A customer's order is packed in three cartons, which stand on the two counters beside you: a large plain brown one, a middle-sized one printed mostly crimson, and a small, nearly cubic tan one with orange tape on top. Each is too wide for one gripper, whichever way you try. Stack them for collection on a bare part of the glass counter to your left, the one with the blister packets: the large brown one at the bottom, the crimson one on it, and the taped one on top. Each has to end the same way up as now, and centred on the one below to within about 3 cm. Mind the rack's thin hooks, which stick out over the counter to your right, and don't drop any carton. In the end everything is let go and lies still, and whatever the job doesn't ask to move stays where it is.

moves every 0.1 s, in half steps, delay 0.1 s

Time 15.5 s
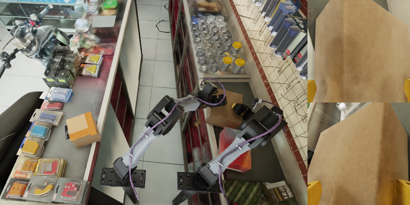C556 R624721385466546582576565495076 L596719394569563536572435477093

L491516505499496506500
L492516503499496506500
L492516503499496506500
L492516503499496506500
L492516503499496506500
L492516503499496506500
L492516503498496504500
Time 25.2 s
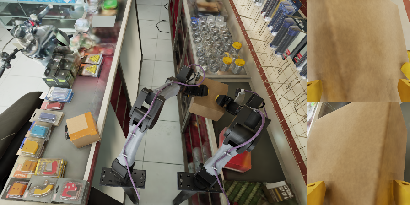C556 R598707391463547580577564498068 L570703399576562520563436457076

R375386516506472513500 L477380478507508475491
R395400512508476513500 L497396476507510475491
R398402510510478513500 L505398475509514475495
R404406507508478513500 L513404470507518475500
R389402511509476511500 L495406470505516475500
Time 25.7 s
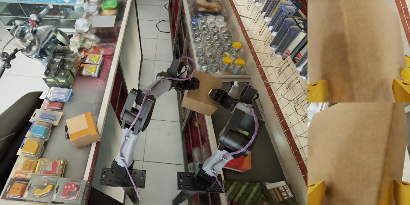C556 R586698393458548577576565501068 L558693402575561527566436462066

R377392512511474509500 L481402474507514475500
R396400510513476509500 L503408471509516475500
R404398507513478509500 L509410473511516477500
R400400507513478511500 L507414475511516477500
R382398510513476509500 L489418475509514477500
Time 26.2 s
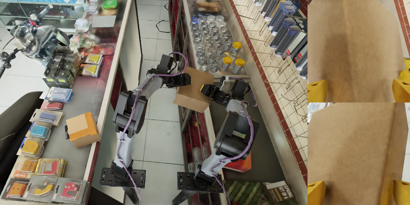C556 R574693395454549574576565503068 L546687403573561531568435466066

R374394510515474508500 L479416478509512477500
R370390511517474508500 L475414479509512477500
R374390508519476510500 L479418478512514479500
R376392508519476510500 L481424478510514479500
R374396510519476510500 L479432478510514479500
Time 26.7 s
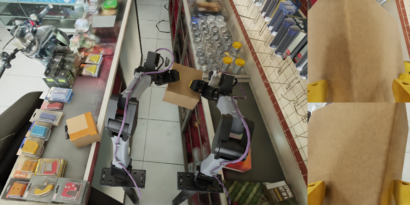C556 R558688398450551570575565507068 L529682405570561538571435473066

R373394515523476507500 L477436478510514479500
R398400510523480507500 L503442475510518479500
R404400509525480509500 L509444475510518479500
R401408511523480509500 L505446475510518479500
R381412518523478509500 L487448477507514477500
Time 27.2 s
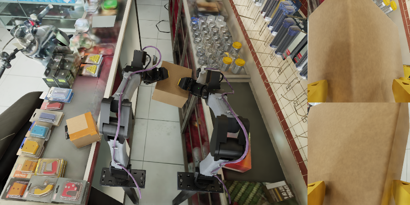C556 R543687400447553566575565508068 L515680406567561543573435478066

R374416521523478511500 L480448480507512477500
R370418521524478513500 L478450480510512479500
R370424521524478513500 L480456480510514479500
R374422523524480513500 L483458478508516479500
R370418523526480515500 L481460478508514479500
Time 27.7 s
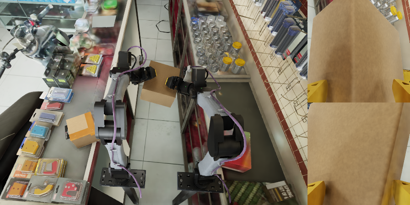C556 R525687400444555562575565511068 L497680407563560549574435485066

R370414523528480515500 L481460478508514479500
R372412523528482517500 L483462478508514479500
R370410521528482517500 L482468482505514477500
R367410519530482519500 L482476484505514477500
R369408519530484519500 L484480486503516477500
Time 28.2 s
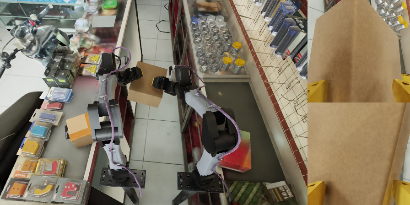C556 R508688401441556558575565514068 L480680408559559555575435490066

R367408517531484521500 L483484488503514475500
R365406518529484521500 L481490488501514476500
R391402519531486521500 L507488491501518474500
R395400518531486523500 L511492495499518474500
R389400515531488523500 L506492497499518474500
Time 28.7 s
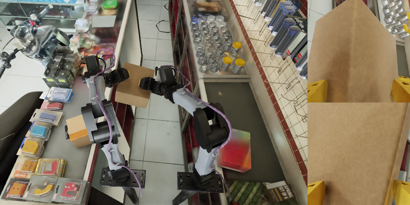C556 R494690401439557555575564516068 L466681406555558559576435493066

R397398516531488523500 L514488498499518474500
R382398510529486525500 L500486498499514474500
R380398506529486525500 L498486498501514474500
R394396510529486525500 L512484501501516474500
R384400505527486525500 L502486498501514474500
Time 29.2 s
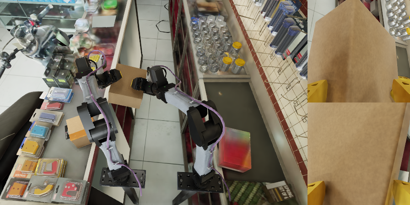C556 R484691401439558555576563517068 L456682406554558561576435496066

R375402502525486525500 L492488499501512474500
R388400503525486525500 L504486500501514472500
R387404495523486524500 L500488498499512472500
R382406491521486524500 L498490498499512472500
R366404491521488526500 L480490498499510472500
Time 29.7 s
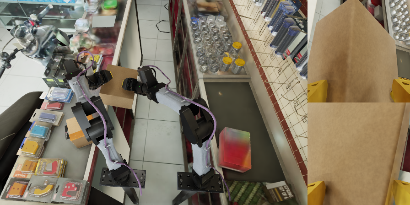C556 R473691401439557554575563519068 L445682405551558564576435498066

R382406491521488526500 L496492498499512472500
R388410487519488526500 L502494498499512470500
R386410487519488524500 L500496498499512470500
R370408489519488526500 L482494498501510470500
R384408487519488526500 L496494498499510470500
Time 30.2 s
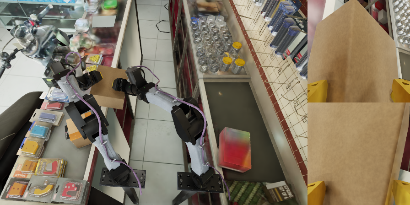C556 R460692401438557554575563520068 L431682404548558566576435500066

R399412483517488526500 L510496499499510470500
R399414481517490524500 L508500499499510470500
R381414483517490524500 L490502501501508470500
R377416480519490526500 L484502500500506468500
R372426472517488526500 L477512497498506468500
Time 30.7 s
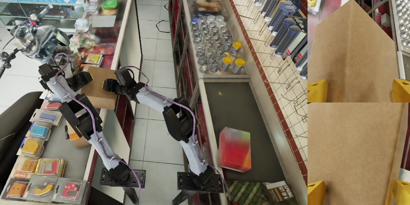C556 R448692400437556554575563522068 L419683403546557568577436502066

R374432470515490526500 L479520496498506468500
R385428477515492526500 L492516501499508470500
R389432479515492528500 L492528499499508470500
R391436478517494528500 L494536499499508470500
R401442483517494528500 L502546504501508470500
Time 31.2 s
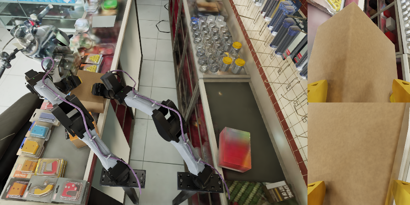C556 R433698397436556553574563523068 L404688400544557569577436504066

R413448482517494528500 L510552503501508472500
R430450486517494528500 L525554505501508472500
R439448493518496530500 L533552508501508472500
R452460503519500528500 L531566510501506476500
R461480511519502526500 L525580511501504478500
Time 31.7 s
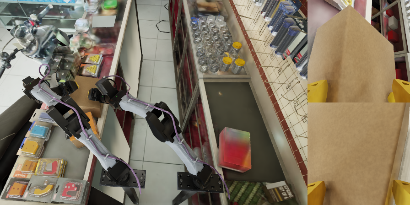C556 R429706396438559552576561522068 L400696399544557569576436504066

R465484510519502524500 L523576511500504480500
R492492517512504515500 L513562507496502482509
R519500524507508505500 L500550504492500487509
R544508531502512498500 L488546499491498493506
R568496528500512496500 L481528496491498493500
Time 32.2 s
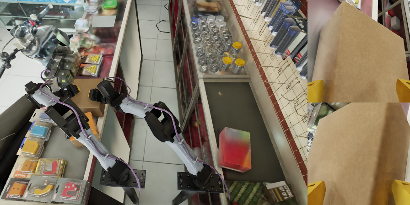C556 R429708398437554556574563523068 L399702399544557570577436504075

R586476528502510500500 L479508494491500493500
R602470527500510496500 L477494491491500493500
R590428516502508496500 L482462468491500493500
R566384498502506498500 L494442446489500489500
R537386488 L503464453488500487500
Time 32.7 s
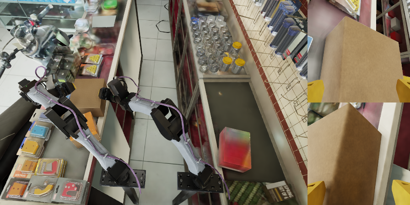C556 R444707401441557558577561518068 L394694396543557570578437504075

R517400486506500503500 L508486469488500487500
R509432491506500503500 L514506484491502489500
R507464493 L511508495493502493500
R505472493 L508506499495502494500
R505470493 L506506501495500494500
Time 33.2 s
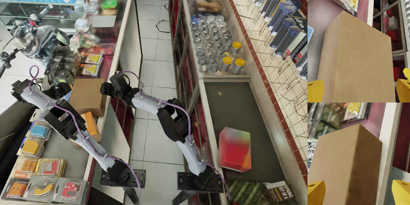C556 R445698400440554559576562519068 L394691392544558569576435506075

R505470493 L506506501495500494500
R505468493 L506506501496500496500
R505468493 L506506501495500494500
R505468493 L506506501496500496500
R503468494 L506506501495500494500
R505468493 L506506501495500494500
R503468494 L504506502496500496500
R504466496 L506506501496500496500
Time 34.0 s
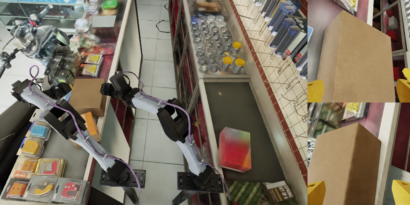C556 R445698400441555559576562519068 L395691392544558569576435506075

R504466496 L506506501495500494500
R528464485 L532496498498504498500
R553460474 L560484495500506500500
R573452467504498504500 L582472493504508502500
R551434484509498509500 L563460505509508509500
R551432492511500511500 L561456507511508511500
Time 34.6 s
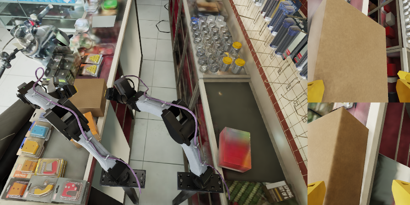C556 R454701393443561555579559517068 L403691389548558566574433505075

R557442487511500509500 L563468503511508507500
R569460474509500505500 L578478495506508503500
R551456484509500507500 L561480503506506501500
R551452486511502509500 L563474505508508503500
R554454484511502509500 L566476500510508503500
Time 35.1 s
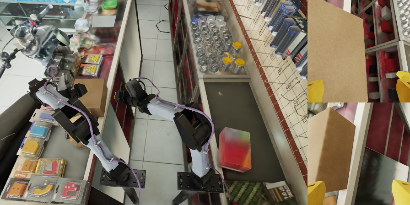C556 R466699388444562555580558516068 L417686387549558566578437497075

R571462474507502507500 L582478495510510501500
R553456488509502507500 L564478501508508499500
R553458488509502507500 L561476503510508499500
R556468479507500505500 L565480503510510499500
R571482468502502502500 L580486495508512497500
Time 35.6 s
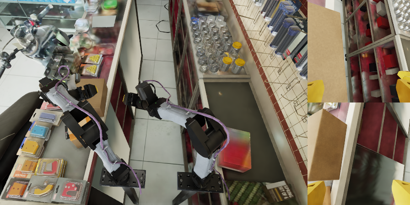C556 R478698382446562556581557514068 L430683385551557564580440489075

R554476482 L564482501508510497500
R554474482502502502500 L566480500510510497500
R562482475500502500500 L570484500510512497500
R580492463498504498500 L586488494507516495500
R563492469 L568486500507512495500
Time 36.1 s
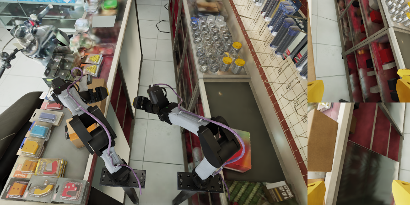C556 R493698376448563557581557511068 L447683382557556560579442479075

R561492471498504498500 L566486498509512495500
R563494469496504496500 L570490498509514495500
R580500463493506495500 L586494492507518495500
R563496469496504496500 L570490498507516495500
R561498469496506496500 L568490498507516495500
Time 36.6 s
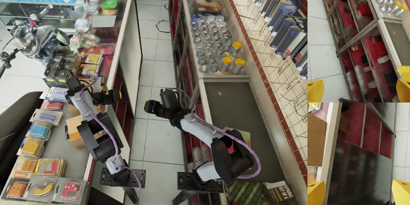C556 R506697371452565559583556507068 L462682379564554555576444467075

R562504465494506497500 L570494498509518495500
R578508459492508497500 L584500492507522493500
R561502469494506499500 L570496496507518493500
R557502467494508499504 L566494498507518493500
R558506463492508497500 L572498498509520493500
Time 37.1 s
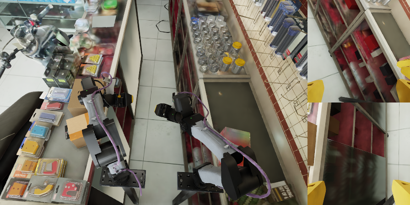C556 R518697366456567560584555501068 L474683376570552549571445456075

R574510457492512497500 L586502492509524493500
R557506467492508497500 L570498494507520493500
R554506466492508497500 L566498498507520493500
R554510464490510497500 L570500498507522491500
R570512458490516497500 L586506492507528491500
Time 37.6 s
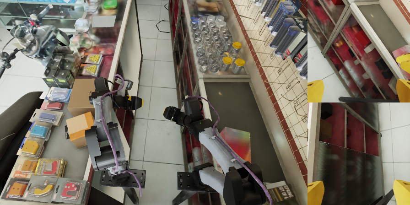C556 R531698361462569562584553492071 L489686374577550539563448443075

R552508464492512499500 L570502494505522491500
R548510464490510499500 L566506498503520492500
R550512462490512499500 L570514498501522490500
R561514457488516499500 L584524494499526490500
R544510463490512501500 L568524498497520490500
